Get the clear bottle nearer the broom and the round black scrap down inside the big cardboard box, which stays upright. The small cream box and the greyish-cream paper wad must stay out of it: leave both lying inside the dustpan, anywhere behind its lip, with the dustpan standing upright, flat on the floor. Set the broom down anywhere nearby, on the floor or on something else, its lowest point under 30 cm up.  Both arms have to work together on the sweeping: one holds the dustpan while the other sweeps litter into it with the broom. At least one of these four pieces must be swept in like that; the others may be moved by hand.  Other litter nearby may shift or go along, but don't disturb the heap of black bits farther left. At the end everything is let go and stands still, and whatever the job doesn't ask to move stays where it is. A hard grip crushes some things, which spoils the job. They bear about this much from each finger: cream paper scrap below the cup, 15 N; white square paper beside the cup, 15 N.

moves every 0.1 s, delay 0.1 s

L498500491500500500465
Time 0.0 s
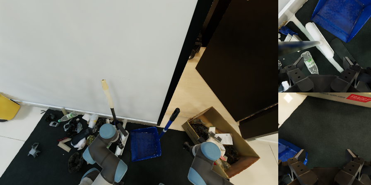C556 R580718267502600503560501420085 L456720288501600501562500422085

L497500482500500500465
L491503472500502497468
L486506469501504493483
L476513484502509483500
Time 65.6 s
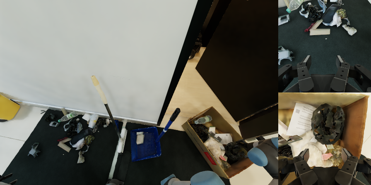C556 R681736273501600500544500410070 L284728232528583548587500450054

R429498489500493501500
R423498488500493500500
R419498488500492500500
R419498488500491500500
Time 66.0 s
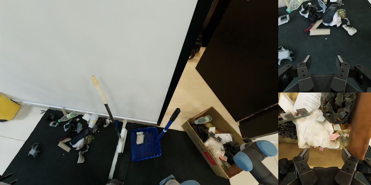C556 R655735269500600500551500414070 L284728232528583548587500450054

R420498488500491501500
R419498487500492500500
R419498487500492501500
R418499487499492500500
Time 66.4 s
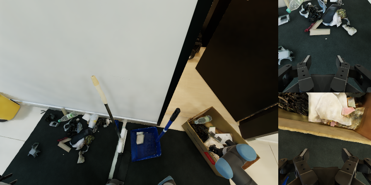C556 R626733264500600500560500420070 L284728232528583548587500450054

R419499487499492501500
R419499487500492500500
R420499487500492501500
R419499488500492501500
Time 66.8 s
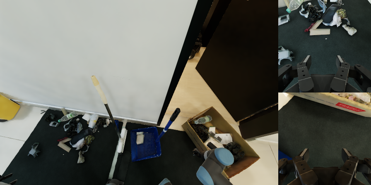C556 R596732260501600500568500427070 L284728232528583548587500450054

R419500489499492501500
R419501491500491501500
R420503493499490500500
R420505495499490501500
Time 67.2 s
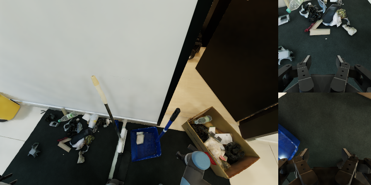C556 R567731256500600500575500434070 L284728232528583548587500450054

R420506497499490500500
R420507500500489501500
R420508503500488500500
R420510506499488500500
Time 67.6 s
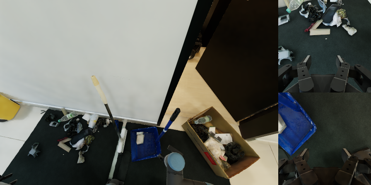C556 R538732255500600500584500445070 L284728232528583548587500450054

R420511508499488500500
R420511509499487500500
R420512509500487500500
R420512509500487500500
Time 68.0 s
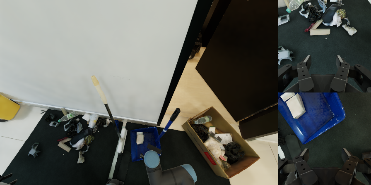C556 R512735257500600500590500457070 L284728232528583548587500450054

R420514508500488501500
R421514507500489501500
R420516505500489501500
R420516504501490501500
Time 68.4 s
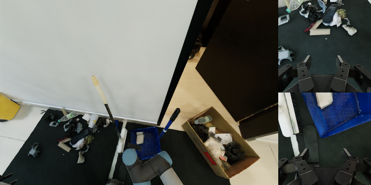C556 R479740261499600501596501473070 L284728232528583548587500450054

R420518503501490502500
R420519502501491502500
R420520500501491502500
R421521498501492502500
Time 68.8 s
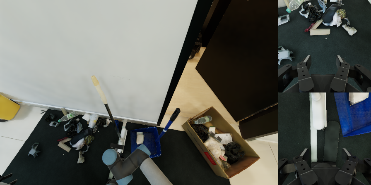C556 R450745262497600502599504485070 L284728232528583548587500450054

R421522497501492503500
R420523497501492503500
R420523497501492503500
R421523497501492503500
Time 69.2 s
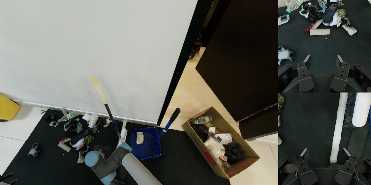C556 R421752261493600504600508496070 L284728232528583548587500450054

R421523497501492503500
R421523497501492502500
R421524496502492502500
R422524496502492502500
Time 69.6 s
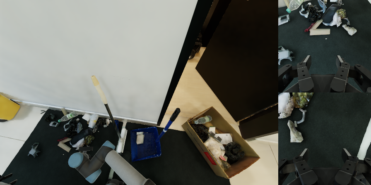C556 R392759260488599505599511506070 L284728232528583548587500450054

R427523496501492503500
R433521497501493502500
R452518497500495501500
R468515497500497500500
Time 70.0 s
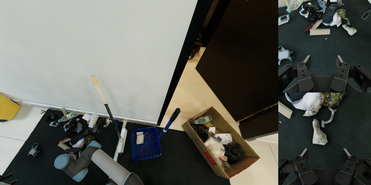C556 R366764259484599506598515515070 L284728232528583548587500450054

R487510498
R494508498
R500506499
R500506499
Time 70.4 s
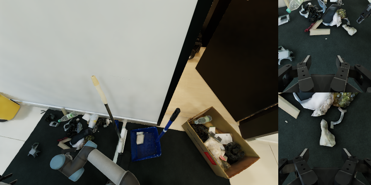C556 R360766259483598506597515517070 L284728232528583548587500450054

R500507499
R500507499
R500505499
R500502499
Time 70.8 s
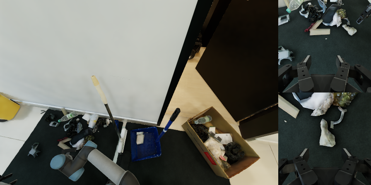C556 R360767259484599506597515517070 L284728232528583548587500450054

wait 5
R499508502500500499496
R497514504499501498500
R493531509498502495500
R490542512497503493500
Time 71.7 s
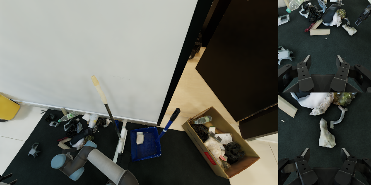C556 R359771259486599505598513516066 L284728232528583548587500450054

R491546513498502493500
R494541510499502495500
R497534507
R498531505
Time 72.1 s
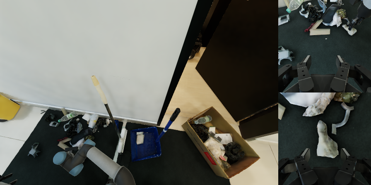C556 R356787263494600502599506514066 L284728232528583548587500450054

R498524503
R499521503
R500512503
R500505502
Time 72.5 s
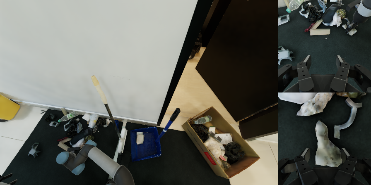C556 R356796263494600502599506514066 L284728232528583548587500450054

R501500502
R501500502
R501500502
R500499502
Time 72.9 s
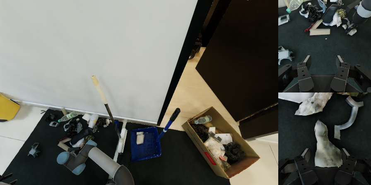C556 R356797263494600502599506514066 L284728232528583548587500450054

R500499502
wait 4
R500499500500500500460
R500499500500500500460
R500499500500500500460
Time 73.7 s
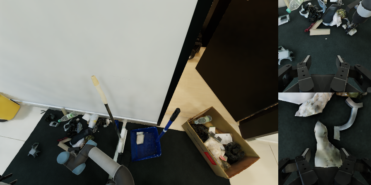C556 R356796263494600503599506513056 L284728232528583548587500450054

R500499500500500500460
R500499500500500500464
R500499500500500500463
R500499500500500500463
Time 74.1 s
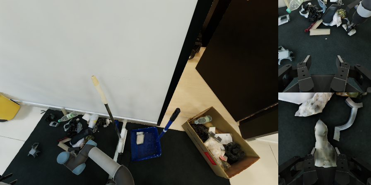C556 R356796263494600503599506513037 L284728232528583548587500450054

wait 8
R500491500
R501482500
R503461500
R505445499
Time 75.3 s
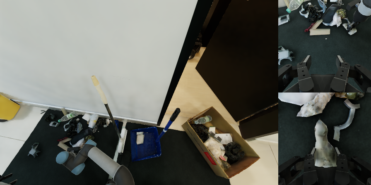C556 R356792263494600502599505513037 L284728232528583548587500450054

R518439499
R530444498
R552457499501501500490
R563468499
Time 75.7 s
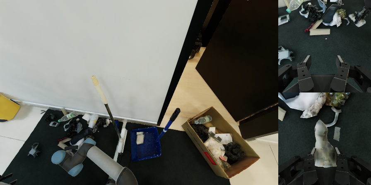C556 R364773263494600503599505513037 L284728232528583548587500450054

R575478499501501499490
R577480499501500499490
R580481499501501498490
R580482499
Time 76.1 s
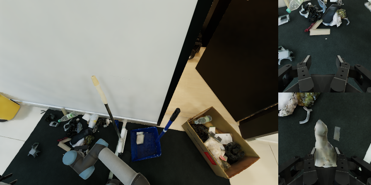C556 R391764263496600504599504512037 L284728232528583548587500450054

R579483499501501499490
R579483499502501499490
R579486500
R579489502502500499490
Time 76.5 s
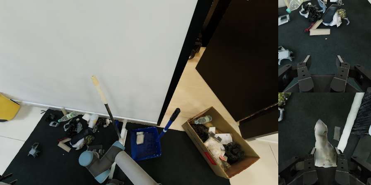C556 R420758263497600505599502510037 L284728232528583548587500450054

R579495505
R579498507501500499490
R579503510
R578506511501501499490
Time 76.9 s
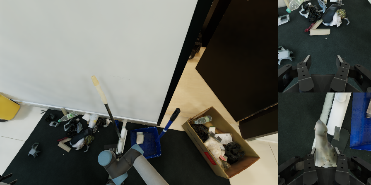C556 R449755265499600507600501510037 L284728232528583548587500450054

R578511514
R578514515502500500490
R577516517
R576518516
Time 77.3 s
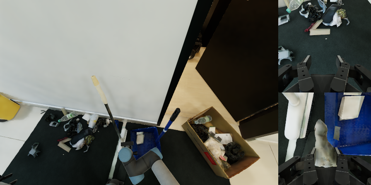C556 R478759271499600509600500509037 L284728232528583548587500450054

R567526515501500500490
R559534514
R540551510
R527563508
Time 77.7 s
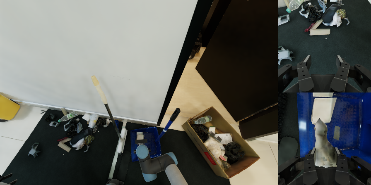C556 R501768277499599511600500509037 L284728232528583548587500450054

R512562503
R507553502
R502538499
R501530498
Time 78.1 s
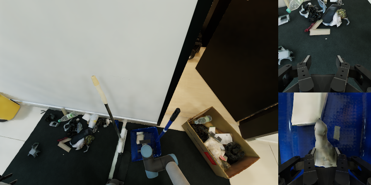C556 R507788279499599511600500509037 L284728232528583548587500450054

R500515497
R500508497
R500503497
R500503497
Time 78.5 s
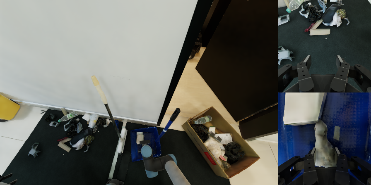C556 R507793279499599511600500509037 L284728232528583548587500450054

R500503497
R500502498
hold
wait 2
R500500500500500500525
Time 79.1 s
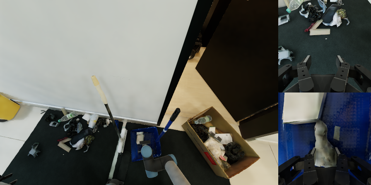C556 R507794279499599510600500509037 L284728232528583548587500450054

R500499500500500500525
R500497500500500500525
R500495500500500500517
R500483500500500500505
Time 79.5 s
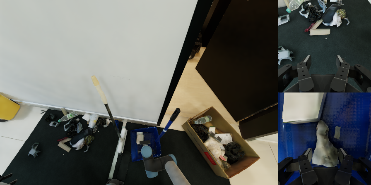C556 R507794278499600510600500509060 L284728232528583548587500450054

R500472501
R500449501
R500435501
R500425493
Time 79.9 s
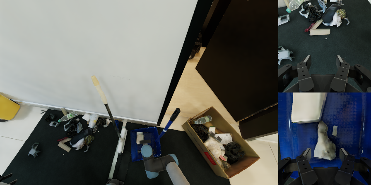C556 R507782278499600509600500509062 L284728232528583548587500450054

R499426484
R499434473
R499441468
R500459474
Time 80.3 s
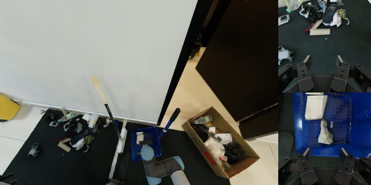C556 R507757271499600509600500509062 L284728232528583548587500450054

R500470482
R500486493
R499491497
R499497501
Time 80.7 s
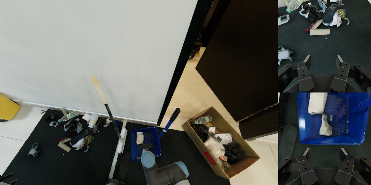C556 R507748264499600509600500509062 L284728232528583548587500450054

R499497501
R500497501
R500497501
hold
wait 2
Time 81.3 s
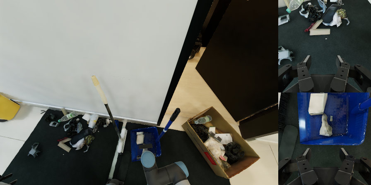C556 R507748265499600510600500509062 L284728232528583548587500450054

hold
hold
hold
hold
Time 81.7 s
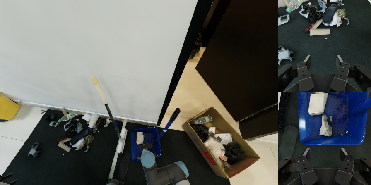C556 R507748265499600510600500509062 L284728232528583548587500450054

hold
hold
hold
hold
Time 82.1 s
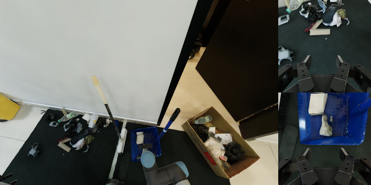C556 R507748265499600510600500509062 L284728232528583548587500450054

hold
hold
hold
hold
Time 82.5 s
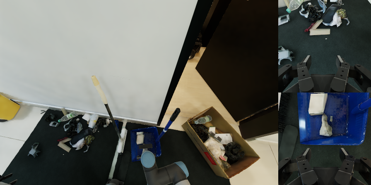C556 R507748265499600510600500509062 L284728232528583548587500450054

done
